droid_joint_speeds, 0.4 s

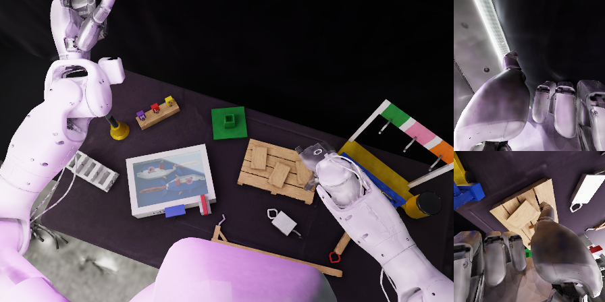R joints 75 -38 4 81 -125 30 -3, 520 -127 61, 4 -17 -98, -94 -33 2, 94, tips -67 -41 196, -67 -154 196, -27 -77 97, -7 -80 91, 11 -88 81. L joints 55 -65 57 95 -23 -38 9, 580 373 570, 71 -56 43, 64 76 -7, 97, tips -63 42 194, -66 156 194, -27 77 97, -6 80 92, 12 87 83. Camera 179 28 1032, 32 10 -94, 28 -96 0

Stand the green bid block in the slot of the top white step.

[-0.03, 0.02, -0.02, -0.07, -0.03, -0.06, 0.02, 0.00, 0.000, 0.000, 0.000, 0.000, 0.000, 0.000, 0.000, 0.000, 0.000, 0.000, 0.000, 0.000, 0.000, 0.000, 0.000, 0.00, 0.00, 0.00, 0.00, 0.00, 0.00, 0.00, 0.00, 0.000, 0.000, 0.000, 0.000, 0.000, 0.000, 0.000, 0.000, 0.000, 0.000, 0.000, 0.000, 0.000, 0.000, 0.000]
